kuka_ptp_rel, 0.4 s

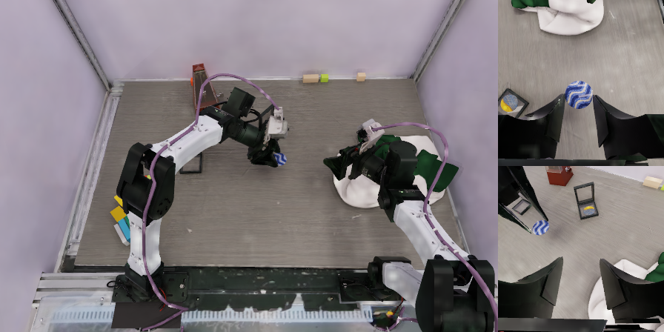R joints -1 62 28 14 -39 -3, 318 -206 160, 75 61 -26, 60 -79 -15, 58. L joints -32 116 92 -34 52 51, 340 -44 129, -13 -84 -53, -99 16 0, 42. Camera -168 9 951, 50 3 -87, 0 -100 -3

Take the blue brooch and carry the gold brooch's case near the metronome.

R: PTP_REL {A1 3.83, A2 10.24, A3 5.32, A4 -2.64, A5 -10.12, A6 -11.04}
R: GRIP(58.1)
L: PTP_REL {A1 -0.65, A2 1.99, A3 3.28, A4 -2.39, A5 0.23, A6 0.99}
L: GRIP(38.1)
